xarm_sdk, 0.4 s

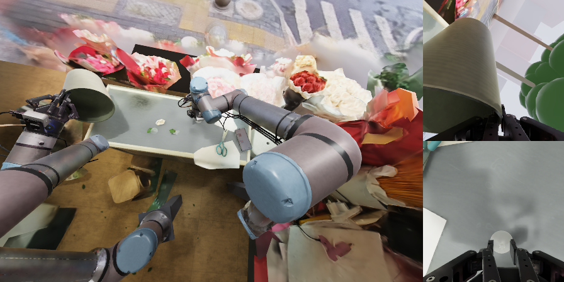R 557 -29 24, 0 0 -100, 9 100 0, 30. L 621 487 297, 92 -38 2, 17 45 88, 6. Camera 205 46 773, 24 -16 -96, -22 -97 11
right.set_servo_cartesian([557.3, -29.4, 24.0, -180.0, -0.2, 174.9])
right.set_gripper_position(287)
left.set_servo_cartesian([620.8, 487.1, 296.5, 88.4, 28.7, 66.6])
left.set_gripper_position(58)

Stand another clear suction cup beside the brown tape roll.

right.set_servo_cartesian([556.3, -15.4, 63.5, -179.9, -0.2, 174.9])
right.set_gripper_position(289)
left.set_servo_cartesian([620.8, 487.1, 296.8, 88.4, 28.8, 66.6])
left.set_gripper_position(0)
